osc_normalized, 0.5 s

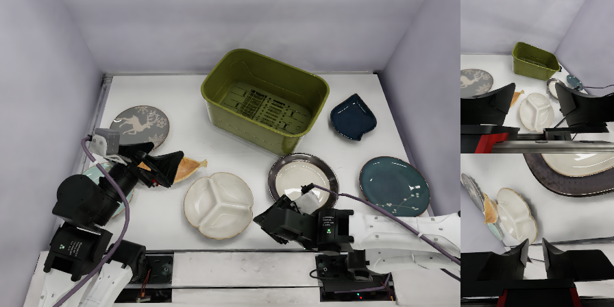R 110 -50 84, 54 33 -77, -46 -65 -60, 32. L 209 194 317, 87 -49 4, -47 -80 37, 94. Camera -108 43 854, 49 0 -87, -1 -100 0

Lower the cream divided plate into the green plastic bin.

[-0.037, 0.044, -0.065, -0.007, 0.016, 0.034, 0.34, 0.000, 0.000, 0.000, 0.000, 0.000, 0.000, -1.00]
